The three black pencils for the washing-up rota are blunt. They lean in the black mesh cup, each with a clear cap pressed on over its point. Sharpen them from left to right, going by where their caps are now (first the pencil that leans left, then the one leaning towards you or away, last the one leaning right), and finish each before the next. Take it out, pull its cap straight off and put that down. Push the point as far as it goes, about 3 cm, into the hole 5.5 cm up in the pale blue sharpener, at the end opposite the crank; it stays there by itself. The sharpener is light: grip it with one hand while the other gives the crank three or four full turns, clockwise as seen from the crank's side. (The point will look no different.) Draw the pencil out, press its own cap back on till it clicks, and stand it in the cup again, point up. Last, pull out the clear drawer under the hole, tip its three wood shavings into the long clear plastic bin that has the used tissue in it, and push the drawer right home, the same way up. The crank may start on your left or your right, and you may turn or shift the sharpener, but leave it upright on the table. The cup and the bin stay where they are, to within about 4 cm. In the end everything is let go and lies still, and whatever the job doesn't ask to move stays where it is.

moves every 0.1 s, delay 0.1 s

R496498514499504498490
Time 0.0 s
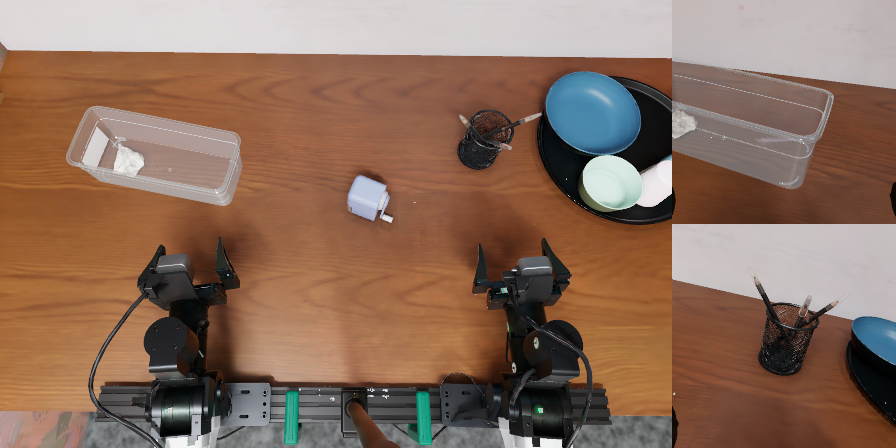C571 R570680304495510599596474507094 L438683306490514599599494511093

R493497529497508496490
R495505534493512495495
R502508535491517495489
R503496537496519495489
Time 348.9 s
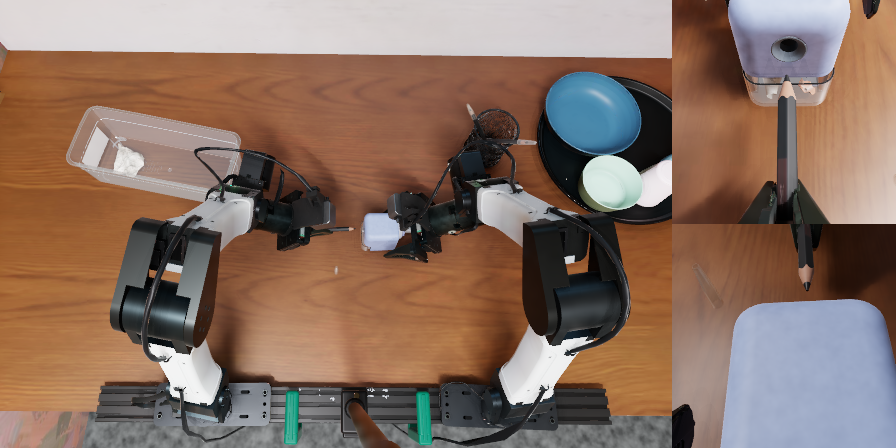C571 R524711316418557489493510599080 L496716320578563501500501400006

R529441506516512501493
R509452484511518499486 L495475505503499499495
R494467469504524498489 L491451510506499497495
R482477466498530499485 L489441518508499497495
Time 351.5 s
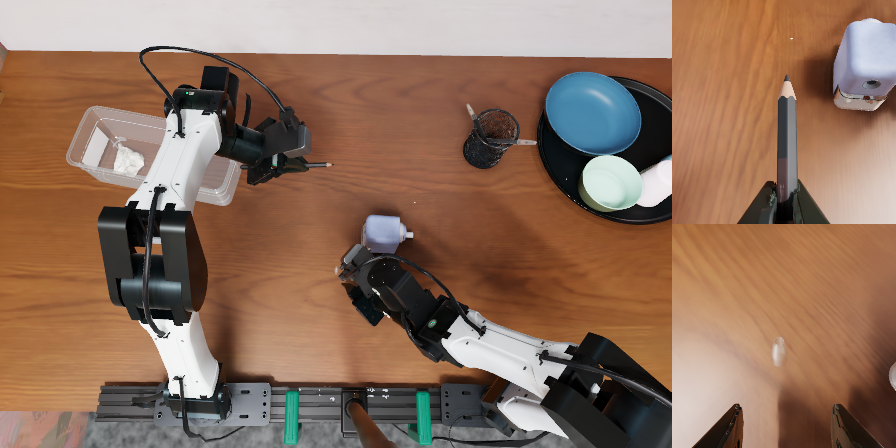C571 R505713297445571545561497579037 L486690341575566501501500400006

R493486502502499505500 L501502501
R493486502502499505500 L501502501
R493486503503500504500
R493486503503500504500
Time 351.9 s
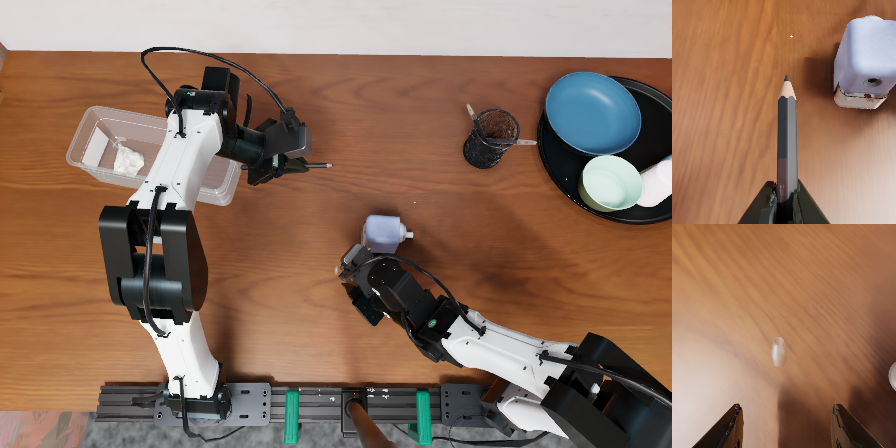C571 R505713297445571545561497579037 L486690341575566501501501400006

R493486502502500505500
R493486502502499505500
R493486502502499505500
R493486502502499505500
R493486502503500504500
R493486503503500504500
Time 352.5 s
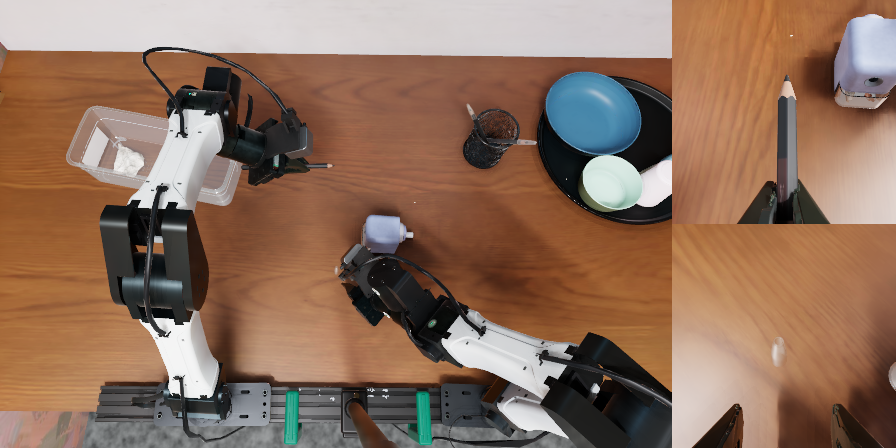C571 R505713297445571545561497579037 L486690341575566501500501400006

R493486503503500504500
R493487502502499504500
R493486502502499505500
R493486502502499505500
R484490510504500506500
R474493517505500507500
R474501518503500505500
R474500517502499504500
R474495518503499505495
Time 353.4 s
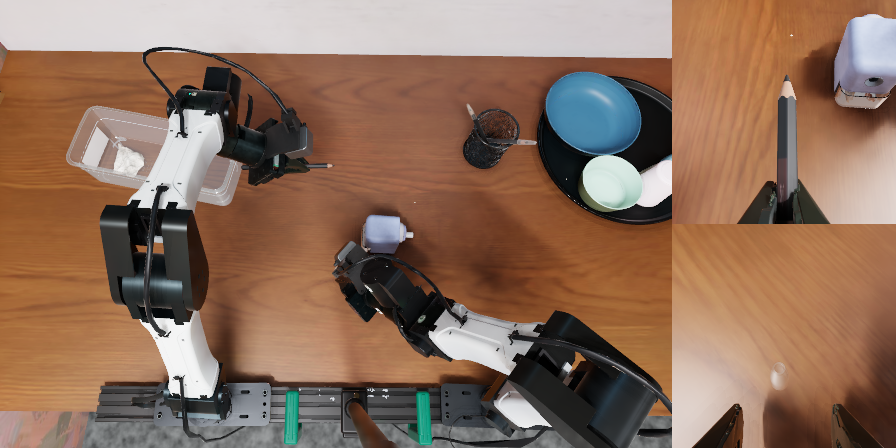C571 R501718300445570545561497579037 L486690341575566501500501400006

R475493517504499506495
R479490514504499505500
R482485511504499505500
R482480511504499506500
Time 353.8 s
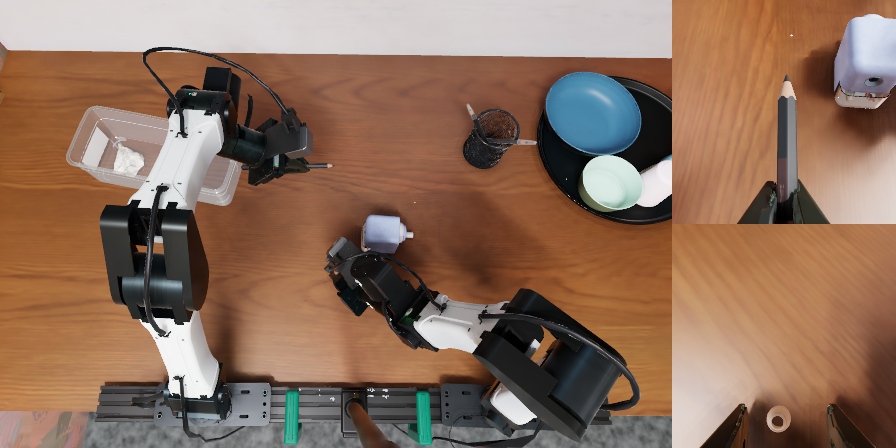C571 R498721302445570545561497579033 L486690341575566501500501400006

R485482509504499506500
R488485506503499505500
R491488504502499504500
R493491502502499503500
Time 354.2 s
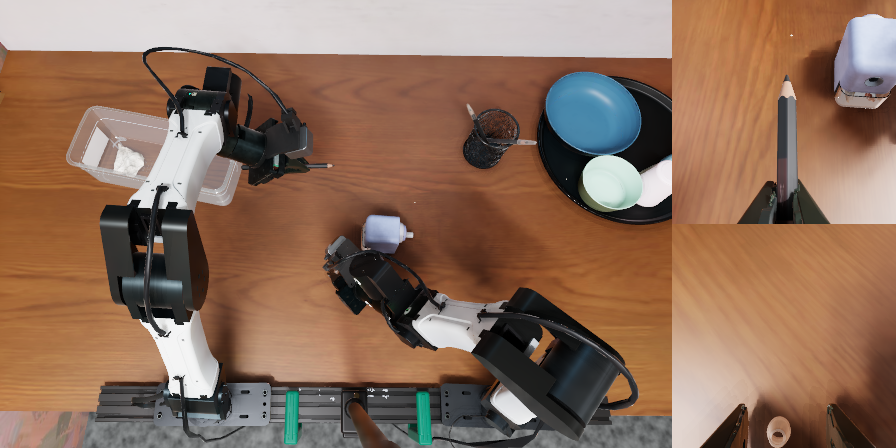C571 R498720303444569546561497579033 L486690341575566501500501400006

R494493501501499502500
R496495500
R496495500
R496495500
R496494500
R495494500
R495494500
R495494500
R495494500
R495494500
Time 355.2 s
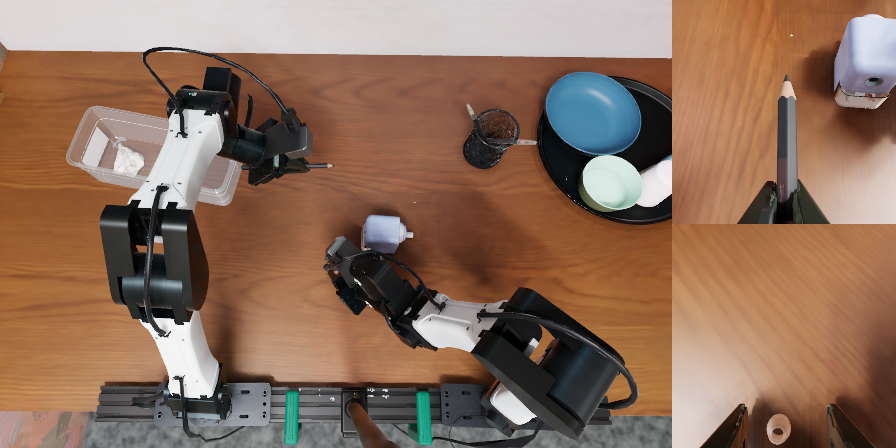C571 R498720303444569546561497579033 L486690341575566501500501400006

R496494500
R496495500
R497495500
R497495500
R496495500
R497495500
R497495500
R497495500
R497495500
R497495500
R497495500
R497495500
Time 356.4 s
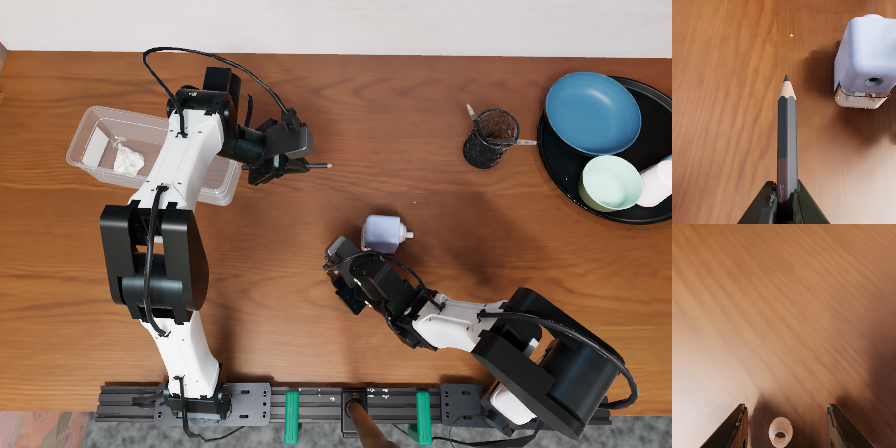C571 R497720303443568546561497579033 L486690341575566501500501400006

R497496500
R498496501
R498496501
R498496501
R498496501
R497494502
R496492502501501502500
R496492502
R496492503
R498494503
R500496503501501501500
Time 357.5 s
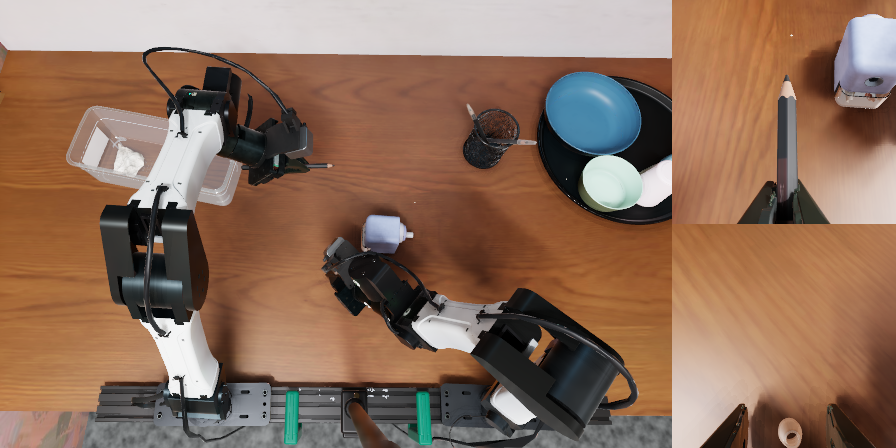C571 R497720302443568546561498579032 L486690341575566501500501400006

R500496503
R500496503
R500496502
R500496503
R500496503
R500496503
R500496502
R500496502
R500496503
R500496503
R500496502
R500496503
R500496503
R500496502
R500496503
R500496503
R500496502
R500496502
R500496503
R500496503
R500496503
R500496503
R500496502
R500496502
R500496502
R500497502
R500497502
R500498502
R500499501
R500501500499502501500
R501501500499502501468
R501501499499501501468
R501502499500501500491
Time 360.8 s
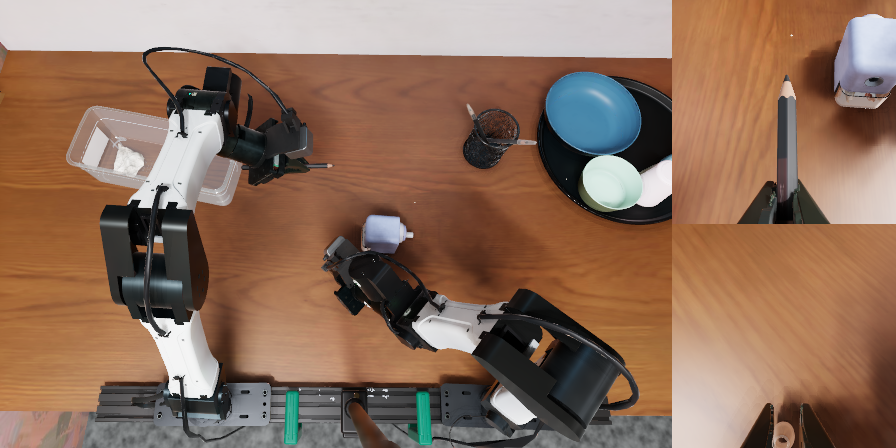C571 R497719303443567546562498579009 L486690341575566501500501400006

R501502499500500500492
R501502499499500500492
R501502498499500500492
R501502498
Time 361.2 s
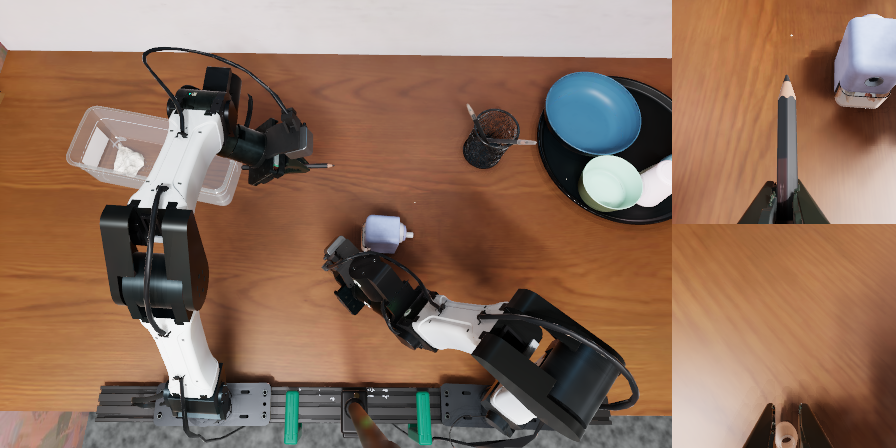C571 R497719303442567547562499579009 L486690341575566501500501400006

R501503498
R499473504501501502492
R497445509503502505492
R497429517500506514492
R496427525497509522492
R507448525489512524492
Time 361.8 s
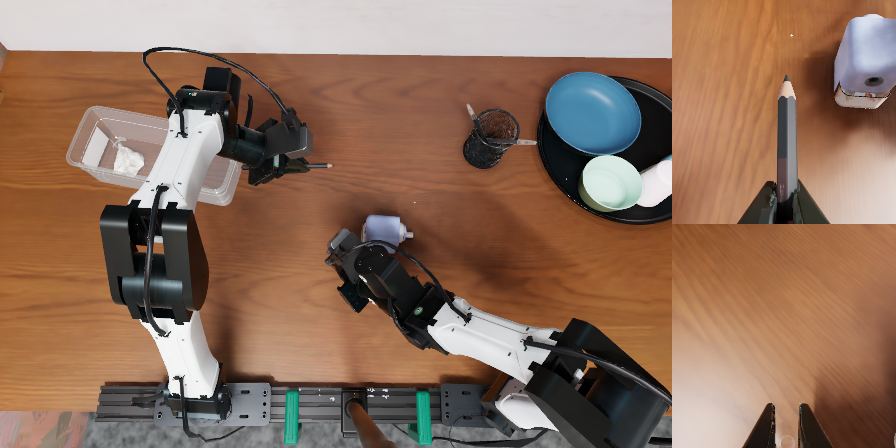C571 R498703305439562549565504576009 L486690341575566501500501400006

R512463522484513524492
R512467522482514526492
R511465522482514528492
R510463523483514529492
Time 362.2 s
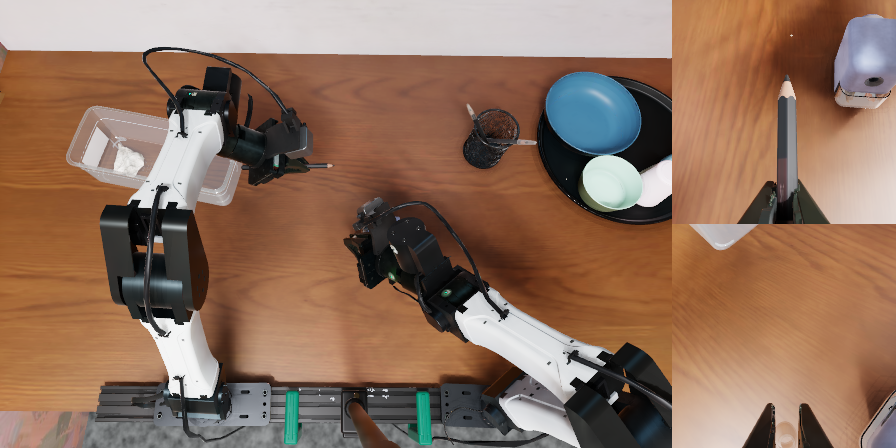C571 R505695312434556550573532561009 L486690341575566501500501400006

R509462524483514529492
R506471526481514528492
R505480527479515528492
R503485528479515527492
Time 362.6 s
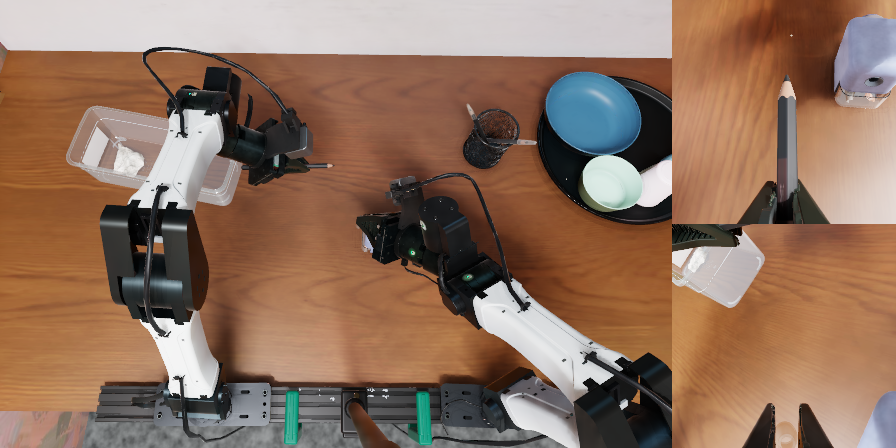C571 R509687320429546553569560540009 L486690341575566501500501400006

R503488528478515527492
R502486529479516527492
R502485531480516528492
R503487533479517528492
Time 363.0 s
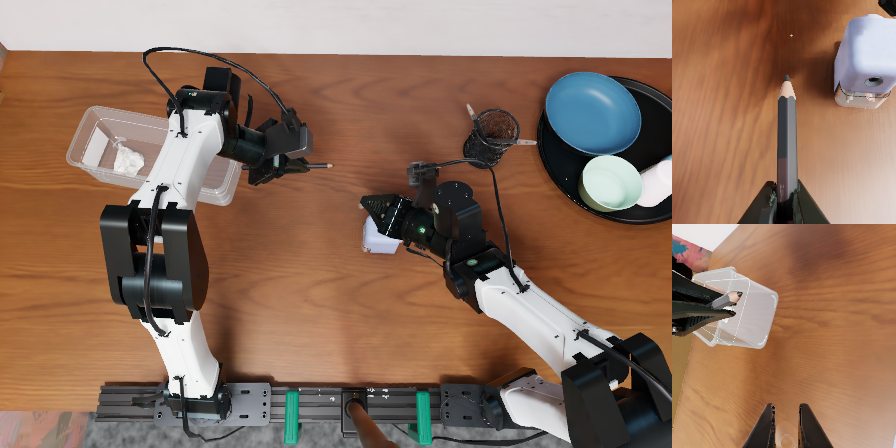C571 R511685327427537557554582516009 L486690341575566501500501400006

R505490534479518527492
R505490535479519527492
R505490535479519527492
R499491533479518526492
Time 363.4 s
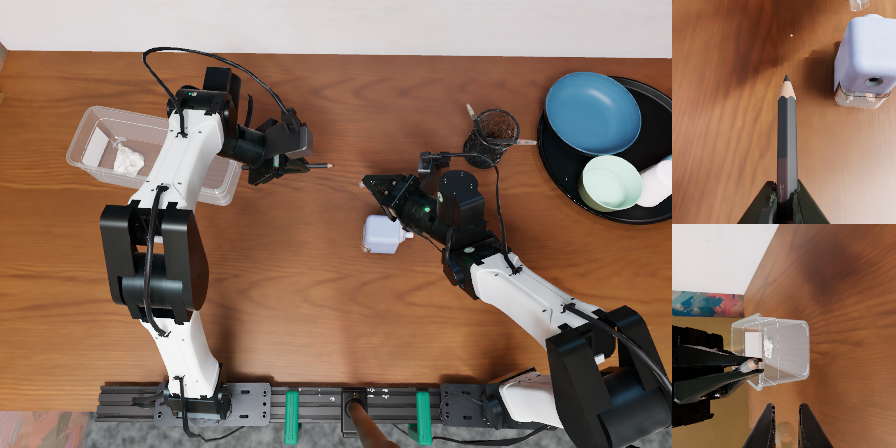C571 R511682335428529563531595491009 L486690341575566501500501400006

R493491531480517526492
R484493524486513518492
R476497516491509511492
R480496512496505506492
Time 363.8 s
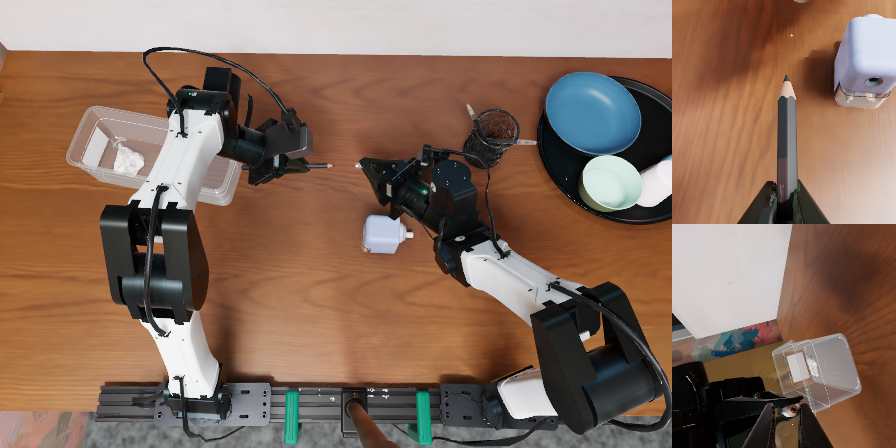C571 R507681341431526567510596473009 L486690341575566501500501400006

R490494513499504503492
R499502509499504500492
R502511503499502497492
R501512502499502497492
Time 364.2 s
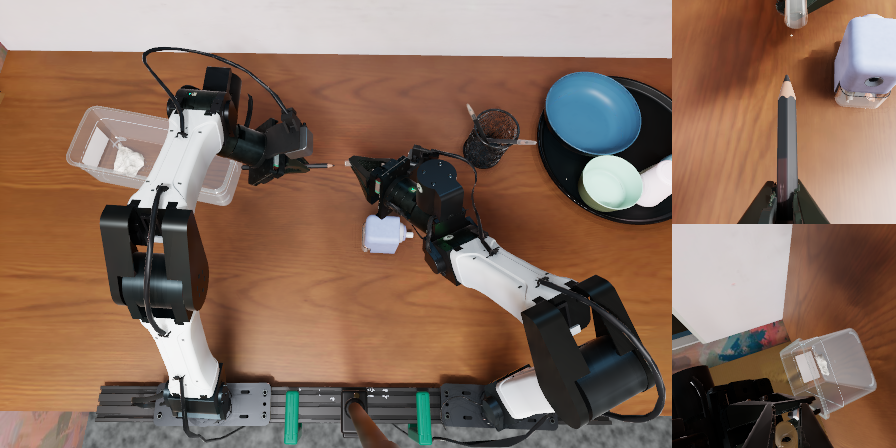C571 R505681342432526568507595471009 L486690341575566501500501400006

R500512502499501497492
R500512502499501497492
R500512502499501497492
R500512502
R500512501
R500512501
R500512501
R500512501
R500512501
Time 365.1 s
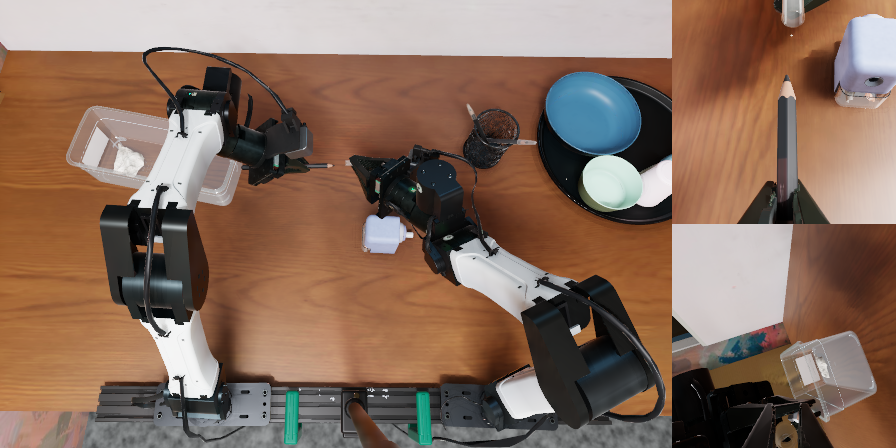C571 R505681342432526569507595471009 L486690341575566501500501400006

R500510501
R500506501
R500503500
hold
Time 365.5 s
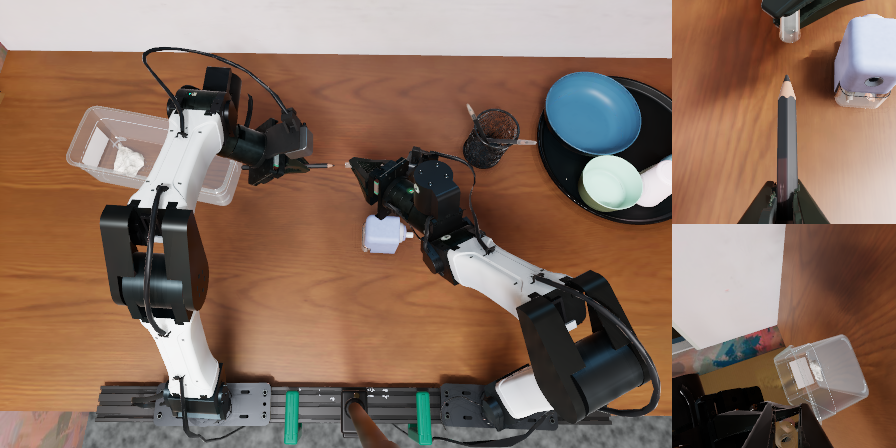C571 R506683342433528569508595470009 L486690341575566501500501400006

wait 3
L504498500499500498495
L507496500499500497495
L509495499498500496495
L508495500498500496495
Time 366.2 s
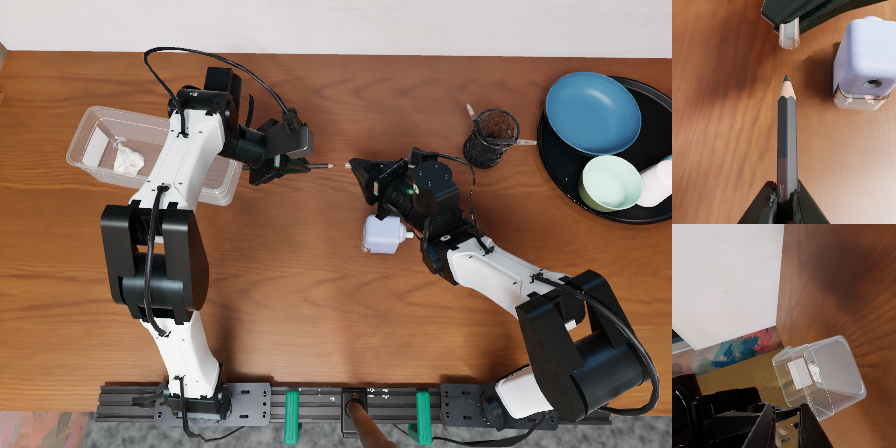C571 R505684342433528569509595470009 L487690340575566500500500400006

L508496501499500497495
L509496501
L508495501
L506495501
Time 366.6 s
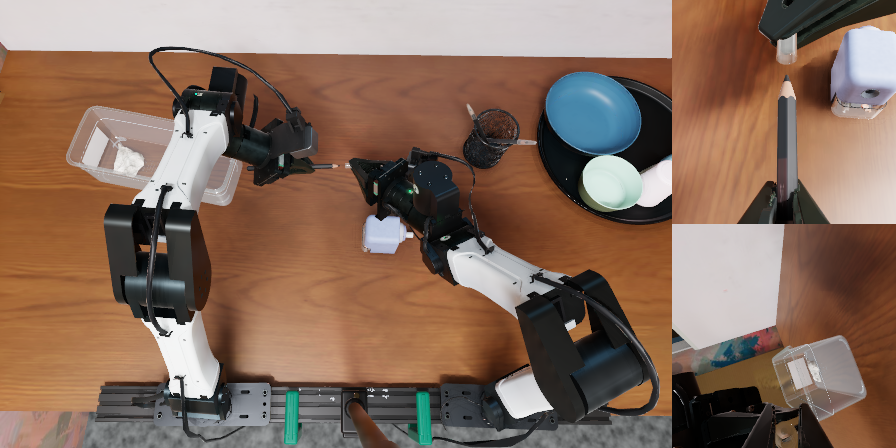C571 R505684342433528569509595470009 L489690340576565499500499400006

L503497502501500499495
L501498502502501500495
L501498502
L500498502
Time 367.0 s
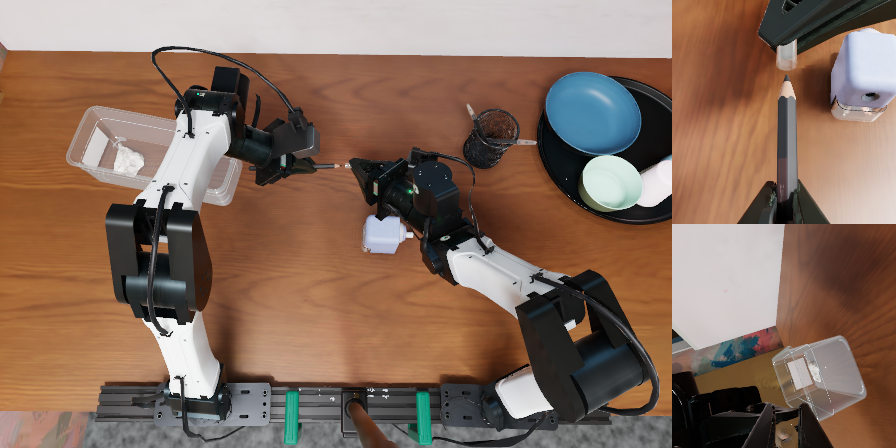C571 R505684342433528569509595470009 L489690340576565499500499400006

L500498502
L500498502
L500498502
L500498502
L500498502
L500498502
L500498502
L500498501
hold
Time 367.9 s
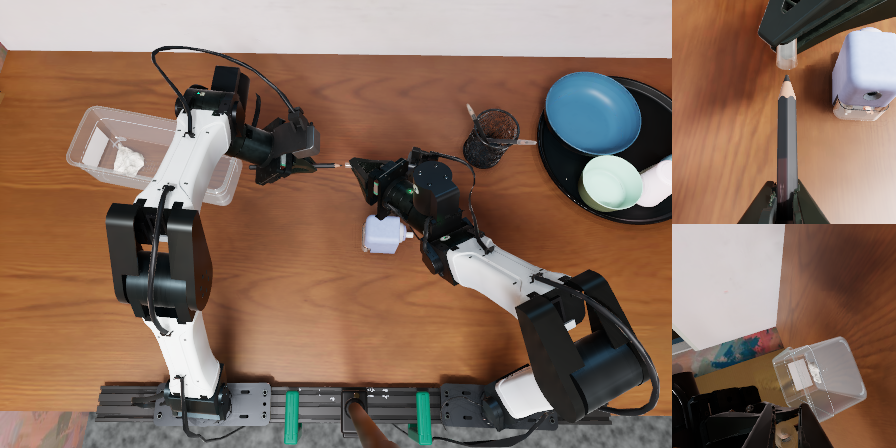C571 R506684342434528570509595470009 L489690341576565500499500400006

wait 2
L504499500
L507499500499499501495
L508499500
L508499500
L508499501
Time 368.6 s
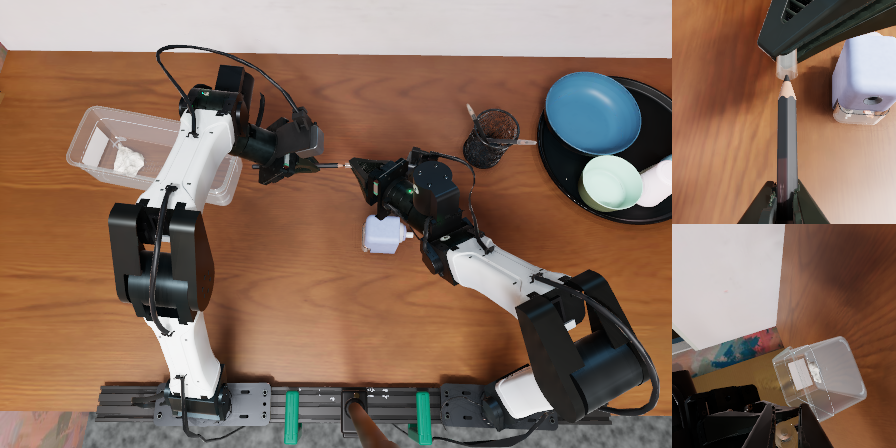C571 R505684342433528569509595470009 L491690341576565499499500400006

L508499501
R497500501499500501492 L514499501
R494500501 L518499501
R492500500499500502492 L520498500
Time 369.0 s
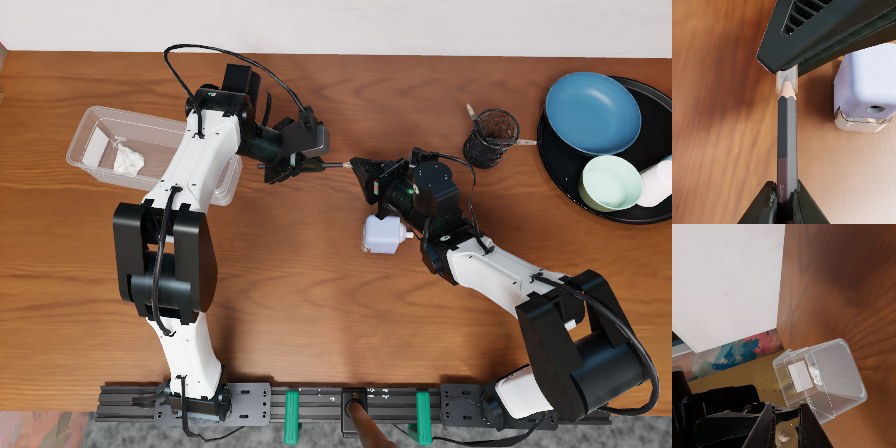C571 R507684343436529571508595469009 L493690342575566500499501400006

R486498497499498502492 L522497497
R482497495500496502492 L524495495497499498495
R479496494500495501492 L526494494496500497495
R475495493501493501492 L527494492496500496495
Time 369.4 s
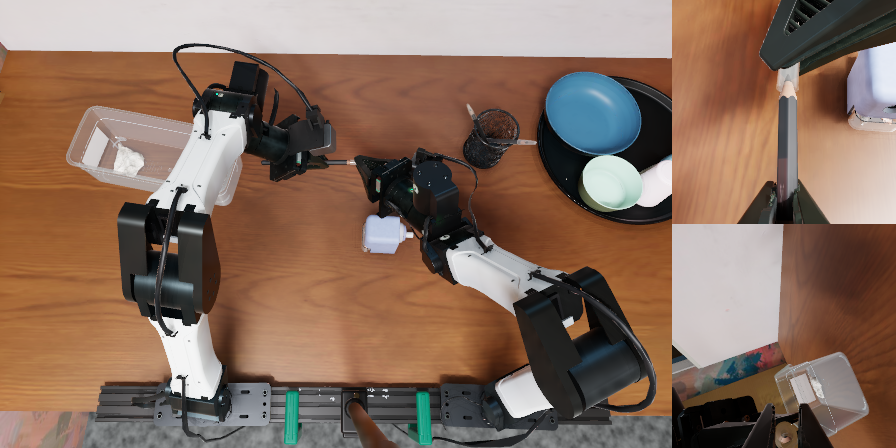C571 R508686344439530574507594467009 L495691343573569503501503400006

R472494492501492502492 L529492492496501495495
R469493491501491502492 L530492491496501495495
R466492489502490502492 L532491490495502494495
R466490489502489502492 L531490489496502493495
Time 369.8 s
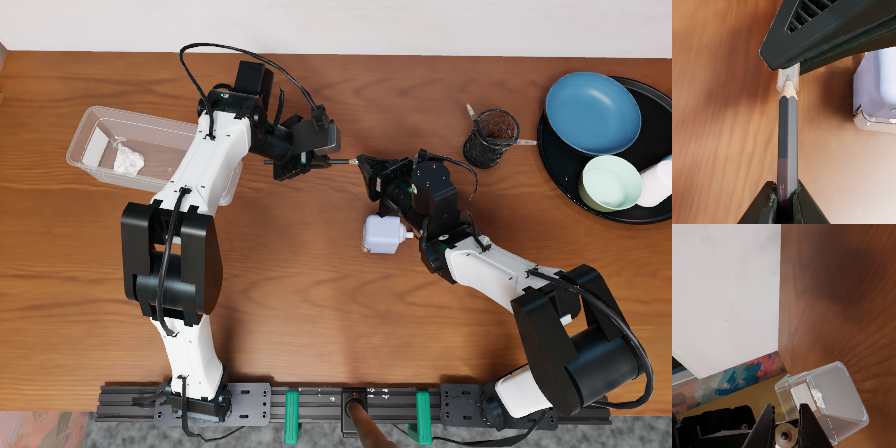C571 R509687345442531576506594466009 L495692344571571504503503400006

R465489488502488502492 L530489489496503492495
R465488487502487503492 L530488488496503492495
R464488486502486503492 L529488487496503492495
R464488486503486502492 L529488488497504492495
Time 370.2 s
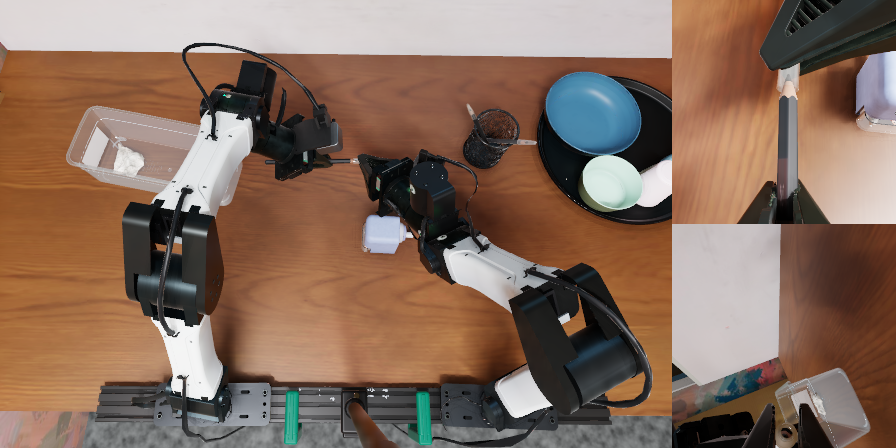C571 R510687346444531577505594466009 L496692344570571504504502400006

R464488486504485501492 L529488488498505492495
R464488486504485501492 L529488488498505492495
R464488486504485501492 L529488488498505492495
R464488486504485501492 L529488488498505492495
R464488486504485501492 L529488488498505492495
R464488486504485501492 L529488488498505492495
R464488486504485501492 L529488488498505492495
R464488486504485502492 L529487488498505491495
R464488486504485502492 L529487488498505491495
R464488485503485501492 L527488492504503492495
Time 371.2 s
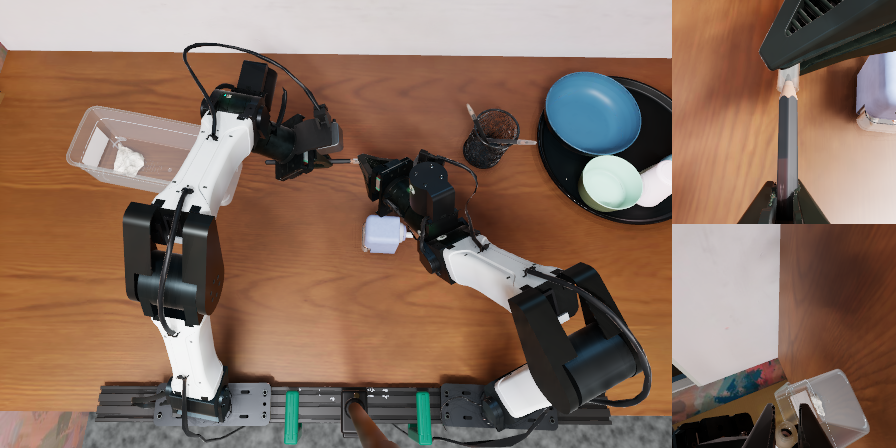C571 R510687346444531577506594466009 L496692344570571505504502400006

R464488485503485501492 L525488495509501492495
R462487484503483502492 L524484489506503490495
R458484482503481503492 L521477482502506489495
R458484481503481504492 L522480477488508491495
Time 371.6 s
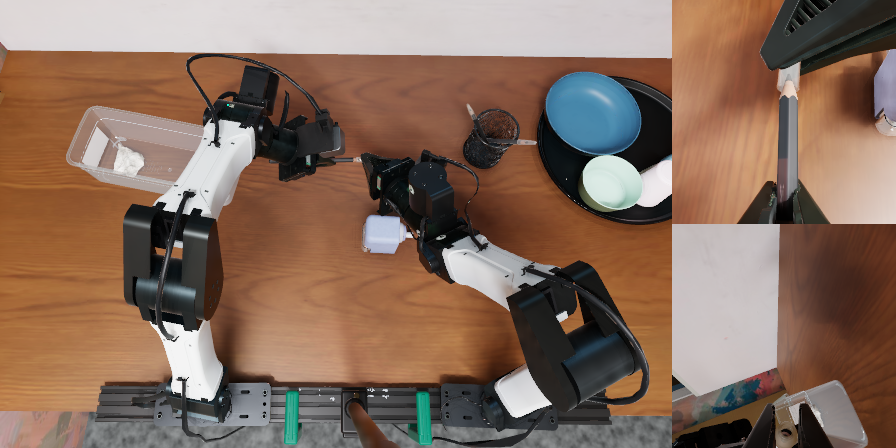C571 R511688347447532579507594466009 L497694346572569510503511401006

R458484482503481504492 L524483473477509494495
R463484484503484503492 L529486483482507495495
R469485488504487502492 L534491492493504495495
R468484488504486502492 L537488495503502492495
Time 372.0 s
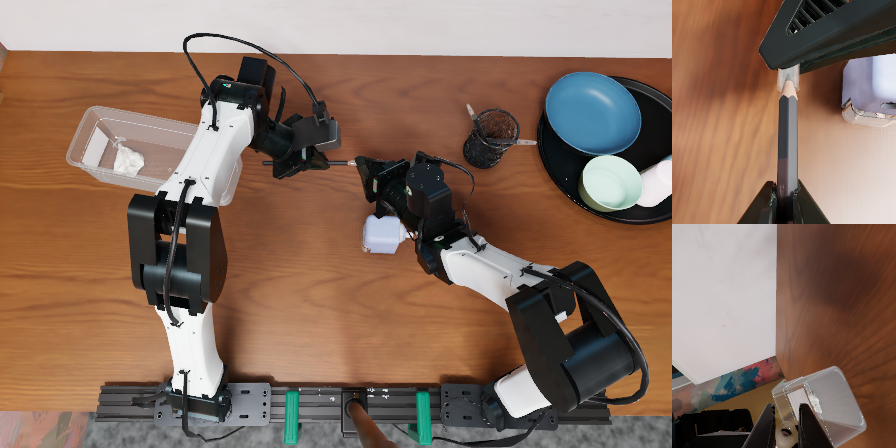C571 R509688346444532577506594466009 L495693344568573497503493400006

R467485487504485502492 L539484497508500489495
R457485484504483503492 L537484489505502489495
R444484479503479503492 L533482479499504491495
R443483479503479504492 L531481479497504492495
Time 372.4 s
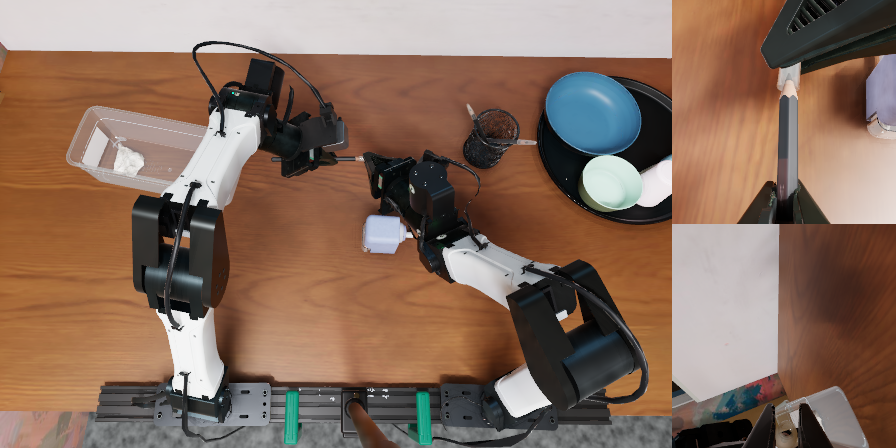C571 R512689348450533580506594465009 L498694346570571504503503400006

R444481479504479504492 L532479480497504491495
R445480478504478505492 L533478479497504491495
R445479478504478505492 L533478479497505490495
R445479478504477505492 L533478479497505490495
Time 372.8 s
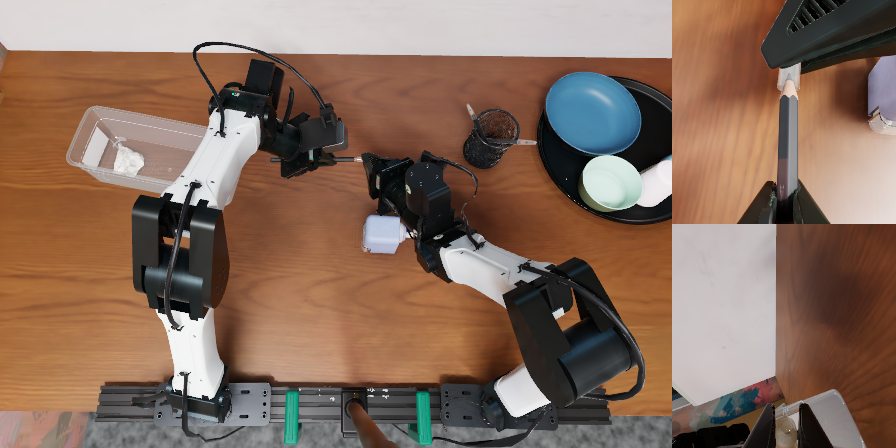C571 R512690348451533580506594465009 L497695347569572504503503400006

R446479478504477505492 L533478479497505490495
R446479478504477505492 L533478479497505490495
R445479478504477505492 L533478479497505490495
R445479478504477505492 L533478479497505490495
R446479478504477505492 L533478479497505490495
R457470477505477506492 L522476485498504489495
R468462477507477507492 L510475491499503488495
R476462477507477506492 L501479495499503488495
R486465478506479505492 L493484499500503490495
R490469482506484505492 L481493507503501495495
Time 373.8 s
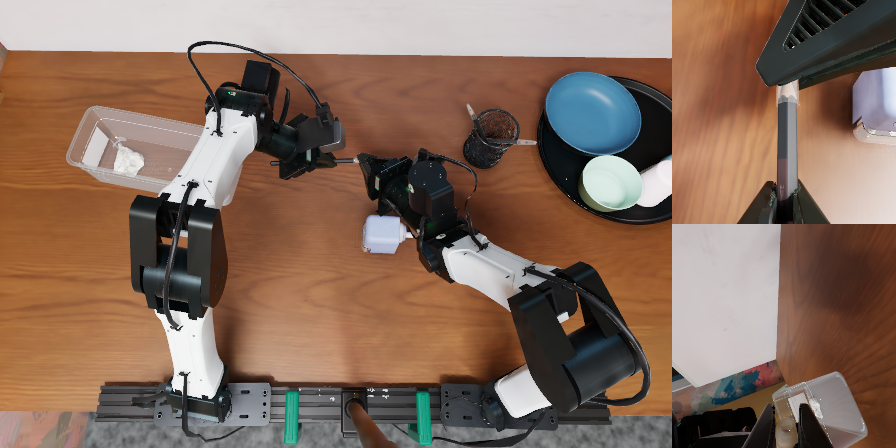C571 R510686346443531576508594468009 L498692344574567500502497400006

R490472484505486506492 L471501512505501497495
R484487484502487504492 L472498505505501498495
R482499486499489503492 L474492500505499499495
R481498486499489503492 L479488496506499500495
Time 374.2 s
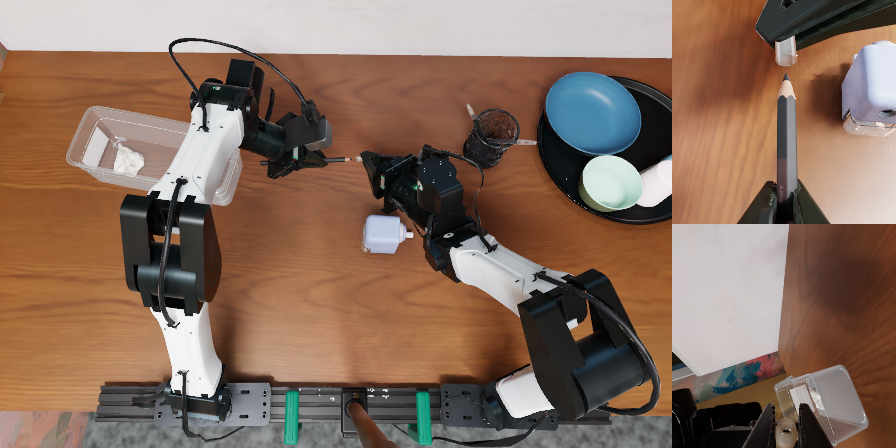C571 R510684346441529575508595470009 L492691344576565499499499400006

R483499486499490503492 L483485492504498500495
R484499487499491502492 L485482488503498500495
R488498491500493502492 L489481483
R492497494500495502492 L492484485
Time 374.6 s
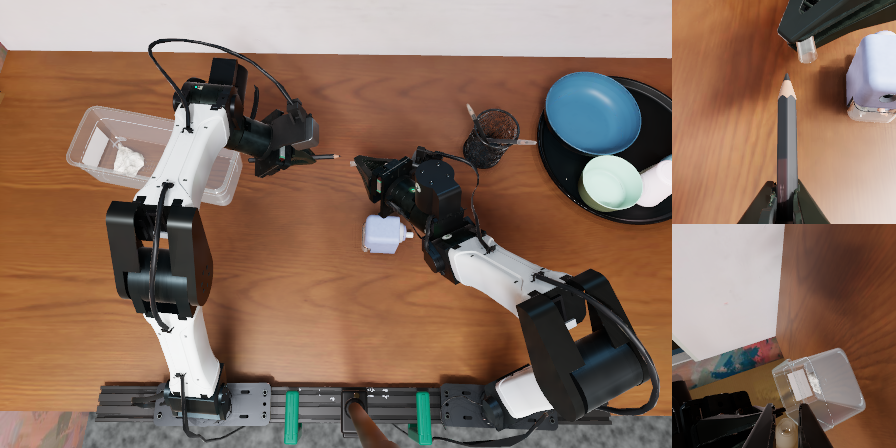C571 R507685343436529571509595469009 L488687343576565502501503400006

R494497496500497501492 L493487488501499499495
R495497497 L495495492500499500495
R496497498 L496500493
R497497498 L497504494499499501495
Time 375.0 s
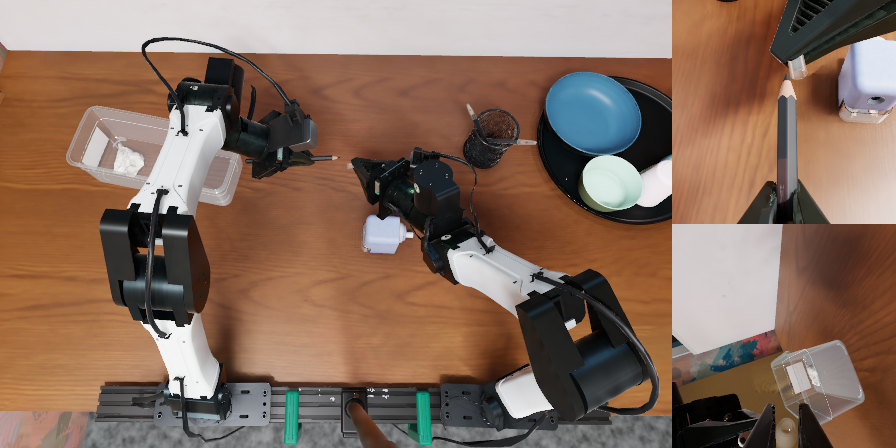C571 R506685342434529570509595469009 L488686342576565502500503400006

R498497499 L497506493
R498497499 L498508494498500501495
R498497499 L498510495497500502495
R498497499 L498512496497500502495
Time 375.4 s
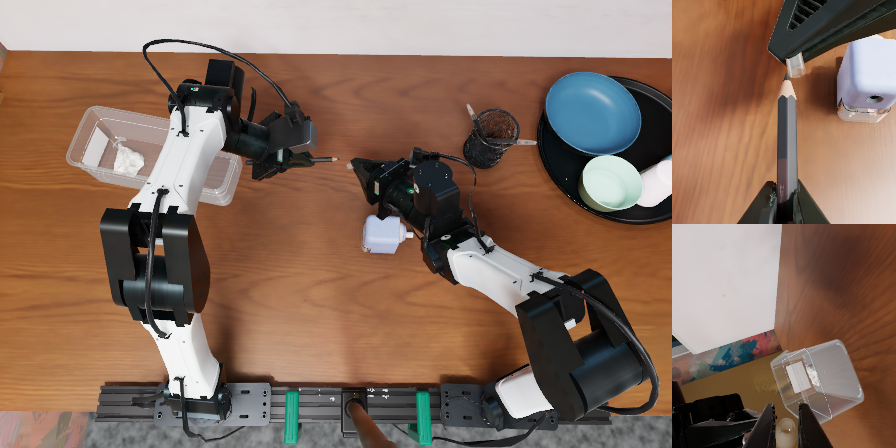C571 R506685342434529569509595469009 L488686342576565502500503400006

R498497499 L497512496497500502495
R498497499 L497511496497500502495
R498497499 L497511496497500502495
R498497499 L497511496497500502495
R498497499 L497511496497499502495
R498497499 L497511496497499502495
R498497499 L497511496497499502495
R498497499 L497511496497499502495
R499497499 L497511496497499502495
R500497500 L497511496497499502495
R501497501 L497511496497499502495
R501497502 L497511495497499502495
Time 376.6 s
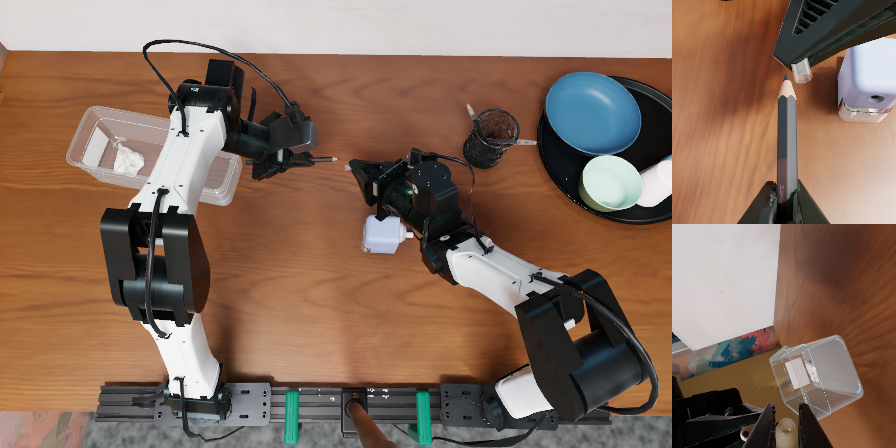C571 R505685341433529568510594469009 L488687342576565502500503400006

R502496503 L497509496497500502495
R505496505 L497507496497500502495
R506496506502503500492 L498505497
R506496506502503500492 L498505498
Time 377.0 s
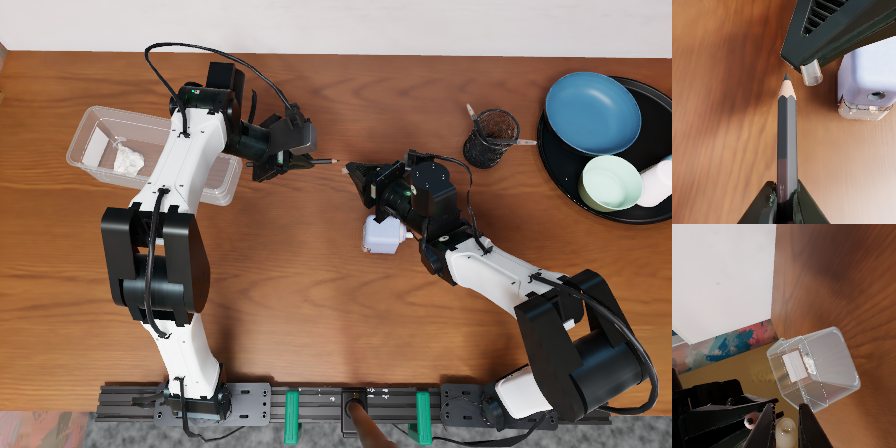C571 R504685340431530566510594468009 L488688342575566502501502400006

R506496506502503500492 L498505498
R506496506502503500492 L498505498
R506496506502504500492 L498505497
R507496506502504500492 L498504497
R507496507502504500492 L498504498
R506496507502504500492 L499503498
R506495507502504500492 L499503497
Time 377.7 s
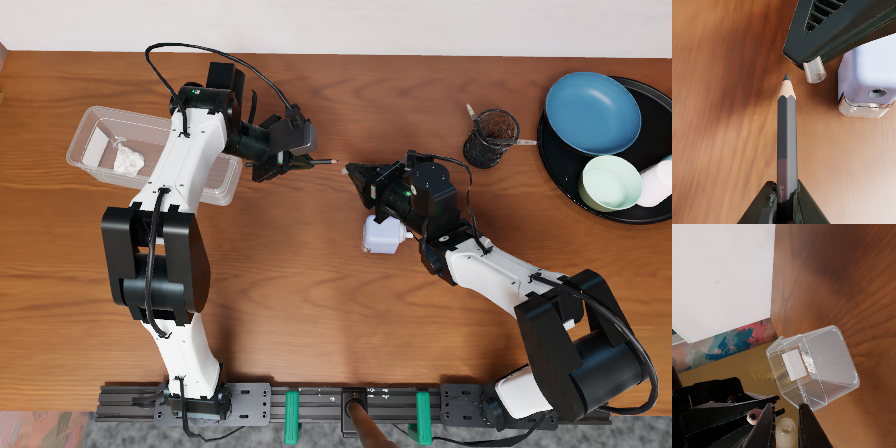C571 R504685340431530566510594468009 L488688342575566502501502400006

R506495507502504500492 L499503497
R506495507502504500492 L499503498
R506495507502504500492 L499504494499502501495
R506495507502504500492 L499504491498503502495
R506495507502504500492 L499505488498505503495
R506495507502503500492 L499506487499506503495
R504492507503503501492 L500506488500506503495
R504492507503503501492 L501506489500505503495
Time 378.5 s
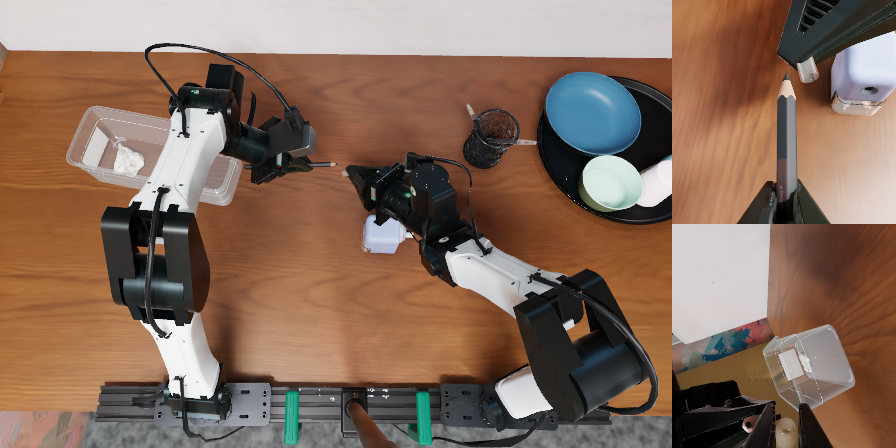C571 R504686340431531565511594467009 L487688340575566500499501400006

R504491507503503501492 L501506489499505503495
R503491508503503501492 L501506491499504503495
R503491508503503501492 L501506493500504503495
R503490508503503501492 L501506493500504503495
